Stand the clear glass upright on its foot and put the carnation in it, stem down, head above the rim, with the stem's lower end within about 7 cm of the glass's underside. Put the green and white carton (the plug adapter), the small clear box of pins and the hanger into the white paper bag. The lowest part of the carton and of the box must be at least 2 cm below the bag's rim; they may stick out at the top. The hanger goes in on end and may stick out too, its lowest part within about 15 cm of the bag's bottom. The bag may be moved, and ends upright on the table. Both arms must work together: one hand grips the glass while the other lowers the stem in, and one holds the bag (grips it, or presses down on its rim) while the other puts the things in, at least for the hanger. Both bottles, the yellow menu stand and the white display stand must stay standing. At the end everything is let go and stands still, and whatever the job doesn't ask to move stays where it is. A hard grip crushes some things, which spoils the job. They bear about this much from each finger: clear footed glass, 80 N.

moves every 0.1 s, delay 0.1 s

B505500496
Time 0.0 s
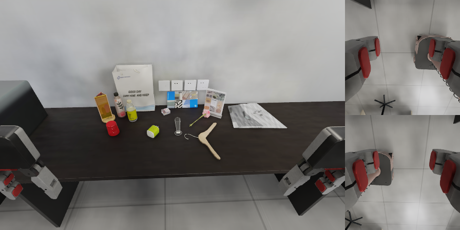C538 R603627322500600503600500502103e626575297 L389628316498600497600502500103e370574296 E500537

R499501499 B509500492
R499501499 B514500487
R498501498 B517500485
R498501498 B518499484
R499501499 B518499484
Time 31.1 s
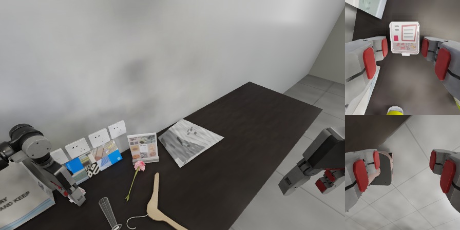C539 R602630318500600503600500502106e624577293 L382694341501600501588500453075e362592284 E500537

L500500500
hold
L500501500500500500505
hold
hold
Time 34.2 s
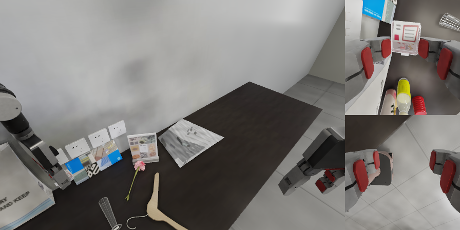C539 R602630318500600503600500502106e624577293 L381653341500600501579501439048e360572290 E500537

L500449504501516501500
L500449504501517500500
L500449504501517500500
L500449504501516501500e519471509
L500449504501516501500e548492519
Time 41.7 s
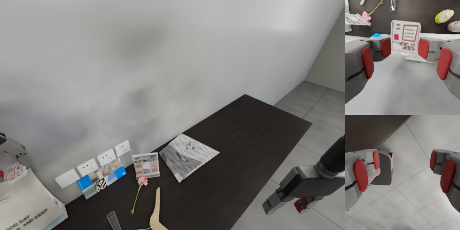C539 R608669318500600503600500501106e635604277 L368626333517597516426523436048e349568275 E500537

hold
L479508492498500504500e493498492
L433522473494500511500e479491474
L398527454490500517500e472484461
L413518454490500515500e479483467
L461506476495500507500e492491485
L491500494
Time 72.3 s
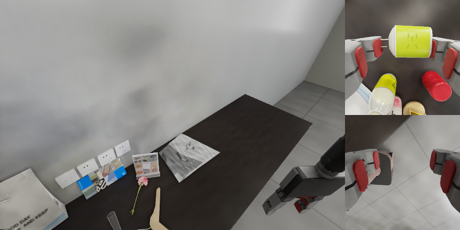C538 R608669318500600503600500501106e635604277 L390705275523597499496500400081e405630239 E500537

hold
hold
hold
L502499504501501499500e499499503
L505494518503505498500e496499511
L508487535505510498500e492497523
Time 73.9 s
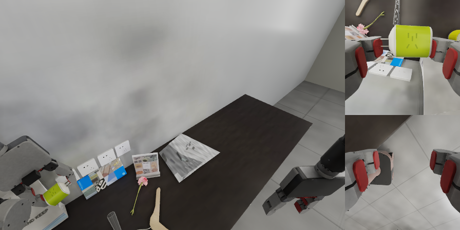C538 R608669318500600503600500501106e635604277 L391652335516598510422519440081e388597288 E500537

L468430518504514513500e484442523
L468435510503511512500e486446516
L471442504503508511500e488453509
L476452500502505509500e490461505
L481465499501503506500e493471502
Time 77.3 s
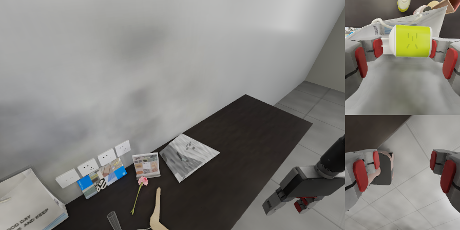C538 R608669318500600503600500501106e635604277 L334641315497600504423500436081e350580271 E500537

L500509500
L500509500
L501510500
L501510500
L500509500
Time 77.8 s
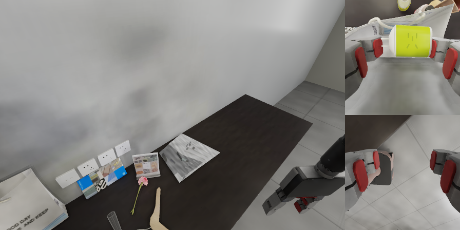C538 R608669318500600503600500501106e635604277 L334646316497600504424500436081e350583270 E500537

L500509500
L500510500
L500510500
L501508500
L501508500
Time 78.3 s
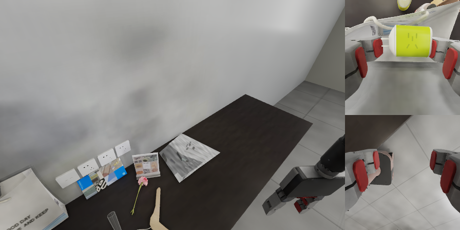C538 R608669318500600503600500501106e635604277 L334651316497600504424500436081e350587268 E500537

L500509500
L500509500
L500509500
L500509500
L500509500
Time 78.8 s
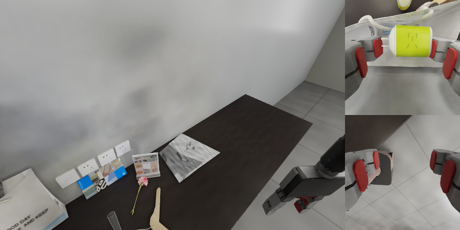C538 R608669318500600503600500501106e635604277 L334656316497600504424500436081e351590267 E500537

L500510500
L501510500
L501509500
L500509500
L500508500
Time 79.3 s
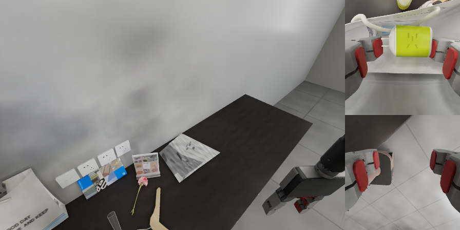C538 R608669318500600503600500501106e635604277 L334661316497600504424500436081e352592265 E500537

L500508500
L500509500
L500509500
L500509500
L500510501
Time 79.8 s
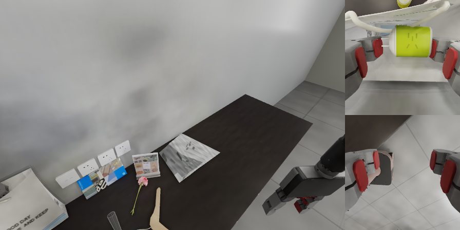C538 R608669318500600503600500501106e635604277 L334665316497600504423500436081e352595264 E500537

L499510501
L499509501
L500509500
L500509500
L500510500
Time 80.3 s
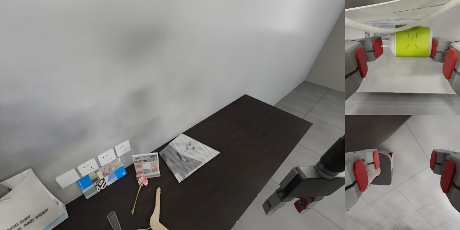C538 R608669318500600503600500501106e635604277 L334670316497600504423500436081e353597263 E500537

L500509501
L500509501
L500509501
L500509500
L500509500
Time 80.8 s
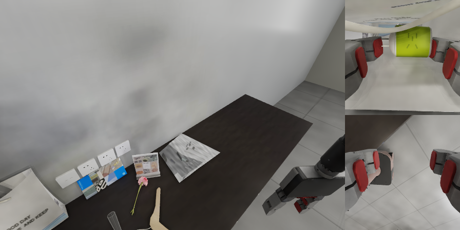C538 R608669318500600503600500501106e635604277 L333675317497600504424500435081e354599262 E500537

L500509500
L500509501
L499509501
L499510500
L500510500
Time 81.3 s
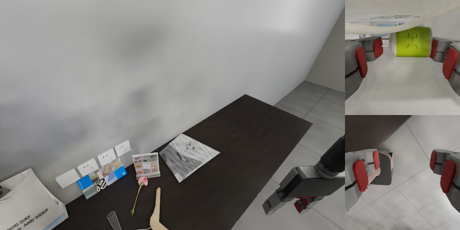C538 R608669318500600503600500501106e635604277 L333680317497600505424501435081e354600261 E500537

L500510500
L500508501
L500506500
L500504500
L500503500
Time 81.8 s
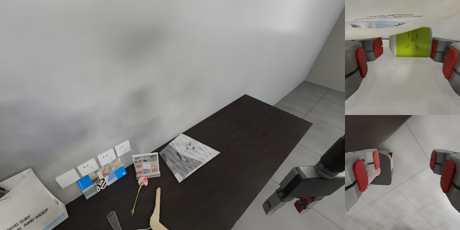C538 R608669318500600503600500501106e635604277 L333684317497600504424501435081e355602260 E500537

L501503500
L501503500
L500503500
L500503501
L500503501
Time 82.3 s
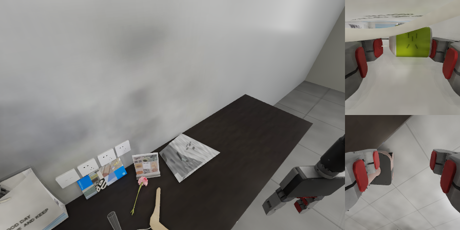C538 R608669318500600503600500501106e635604277 L333685317497600505424501435081e355602260 E500537

L500503500
L500503500
L501503500
L500503500
L500503500
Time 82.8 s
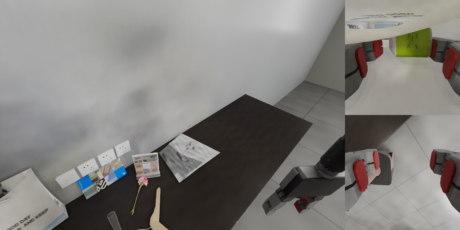C538 R608669318500600503600500501106e635604277 L333687317497600505424501435081e356603259 E500537

L500503500
L500506500
L501508501
L501509500
L501509500
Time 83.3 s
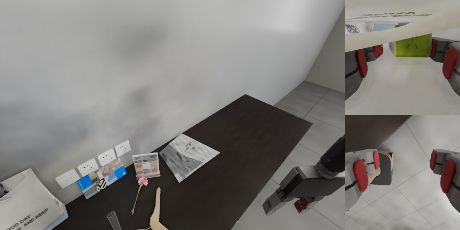C538 R608669318500600503600500501106e635604277 L333690317497600505424501435081e356604259 E500537

L500510500
L500510501
L501509500
L501509500
L500509500
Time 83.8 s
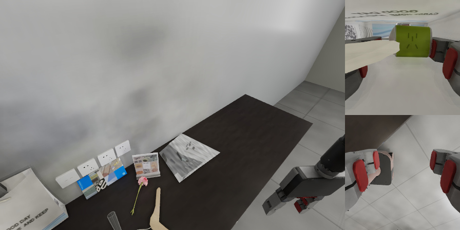C538 R608669318500600503600500501106e635604277 L333695318497600505424501435081e357605258 E500537

L500509500
L501510500
L501506500
L501505500
L500508501
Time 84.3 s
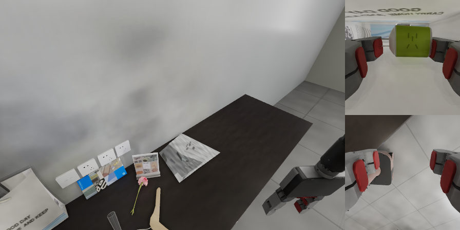C538 R608669318500600503600500501106e635604277 L333699318497600505424501435081e358607258 E500537

L501510501
L501509500
L501509500
L500509500
L501510500
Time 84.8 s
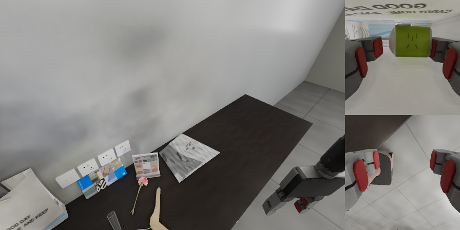C538 R608669318500600503600500501106e635604277 L333704318497600505424501435081e359608258 E500537

L501510500
L501509500
L500509501
L500509501
L501506500
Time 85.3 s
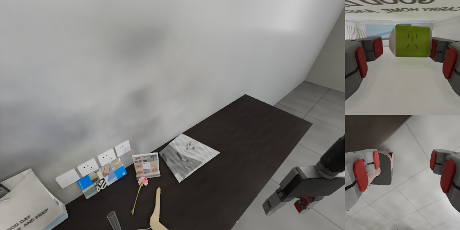C538 R608669318500600503600500501106e635604277 L333710318497600504424501435081e360609258 E500537

L501505500
L500508500
L500509500
L501508500
L501507500
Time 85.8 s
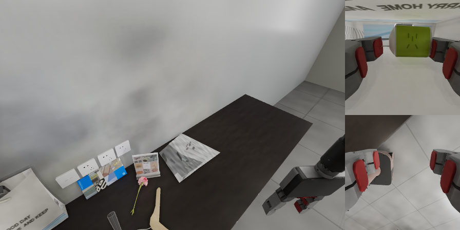C538 R608669318500600503600500501106e635604277 L334713318497600505424501435081e360609258 E500537

L500507501
L500506501e497497502
L501505500e497497501
L500504500
L500504500
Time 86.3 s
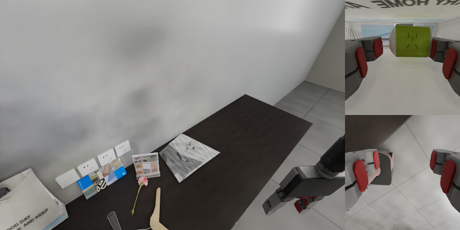C538 R608669318500600503600500501106e635604277 L334717318497600504423500436081e360609258 E500537

L501504500
L501504500
L500503500
L500502500
L500502500
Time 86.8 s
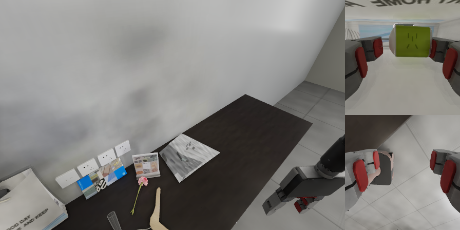C538 R608669318500600503600500501106e635604277 L334718318497600504424500435081e361609258 E500537

L500503501
L501503501
L501502500
L500502500
L500502500
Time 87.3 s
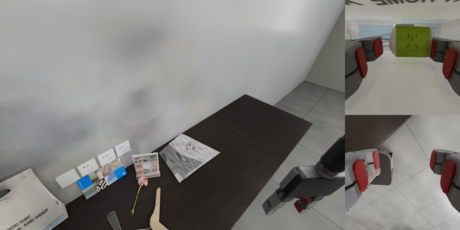C538 R608669318500600503600500501106e635604277 L334720318497600504424500435081e361609259 E500537

L501502501
L501502501e497496502
L500502500e496496502
L499502499
hold
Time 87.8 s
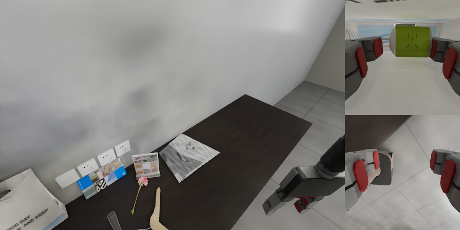C538 R608669318500600503600500501106e635604277 L334721318497600504423500436081e360609259 E500537

hold
hold
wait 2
L500500500500499500530
L500500500500499499530
L500500500500500500509
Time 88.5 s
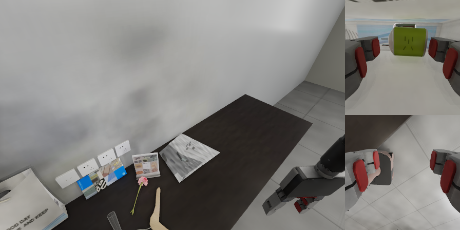C538 R608669318500600503600500501106e635604277 L334721318497600504424501435106e360609259 E500537

hold
hold
hold
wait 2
L500492500
L500485501
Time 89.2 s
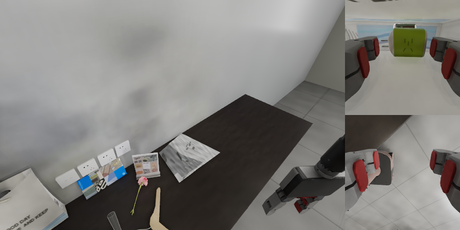C538 R608669318500600503600500501106e635604277 L334720318497600504423500436106e359608258 E500537

L500467501
L500452500
L498446502
L499446502
L499446502
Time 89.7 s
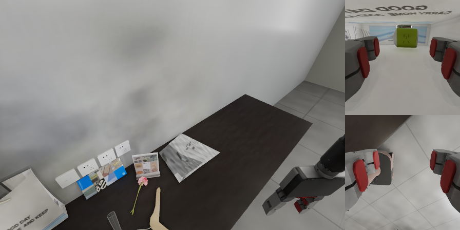C538 R608669318500600503600500501106e635604277 L334697317497600504424500435106e355604258 E500537

L499446502
L499446502
L499446502
L499446502
L499445503
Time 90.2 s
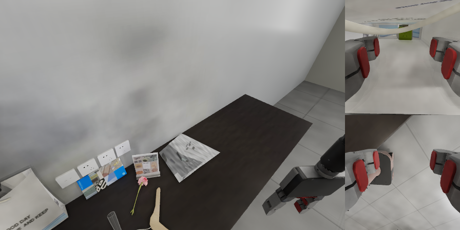C538 R608669318500600503600500501106e635604277 L334669317497600504424500435106e351593263 E500537

L499445503
L499446502
L503448497
L507451493
L505472497
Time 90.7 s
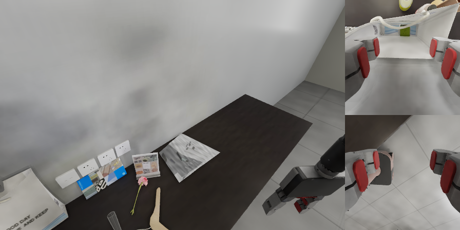C538 R608669318500600503600500501106e635604277 L335642316497600504424500435106e348580269 E500537

L501492500
hold
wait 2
L526499517501509496500e505498510
L587494547505528490500e519496529
L632483559508543487500e531493542
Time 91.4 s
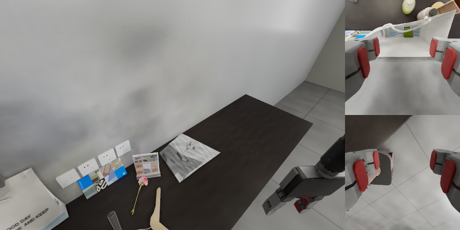C538 R608669318500600503600500502106e635604276 L351639324505600507414508450106e351577274 E500537

L612479540507537490500e528490536
L550488515503516496500e514494517
L509497503
hold
hold
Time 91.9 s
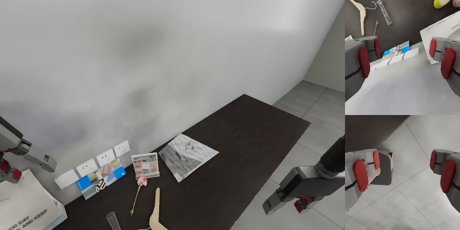C538 R608669318500600503600500501106e635604277 L380633334517598510404518481106e359575284 E500537

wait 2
L504505501499499499500e502502501
L518520506496496497500e508508505
L534540510492492495500e517516510
L547559511489489495500e525523513
L556576508487487496500e532529514
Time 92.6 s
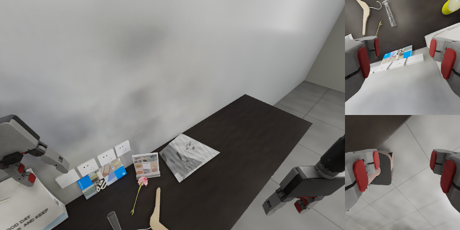C538 R608669318500600503600500501106e635604277 L393649339522598502408521468106e366581287 E500537

L559588501486486498500e538533512
L559596491486486501500e543534509
L556597482488488504500e545533505
L550591475490491506500e545530501
L543581471492494506500e542525498
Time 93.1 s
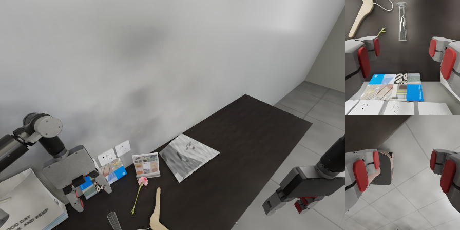C538 R608669318500600503600500501106e635604277 L422697334520597486419508442106e385596291 E500537

L535565473495496505500e536520495
L526547478498498504500e527516494
L516527486499500503500e516509496
L507510494e507502500
hold
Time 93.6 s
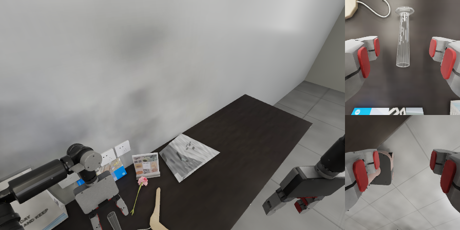C538 R608669318500600503600500501106e635604277 L434719325514597482420500439106e399604289 E500537

hold
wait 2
L501503499500500500460
L502507498500500500460
L502508497
L502508497500501500495
